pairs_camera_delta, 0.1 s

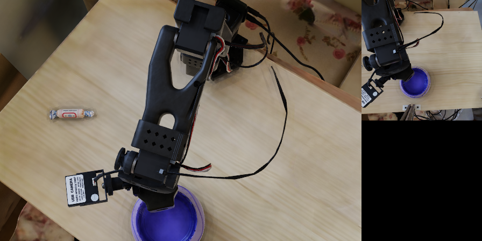R -31 87 544, 0 28 96, 19 94 -28, 9. Camera 593, 0 -28 -96

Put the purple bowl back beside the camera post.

position x=+5 y=+14 z=+1 rotation rx=+0.6 ry=-0.2 rz=-1.6 grip=-9
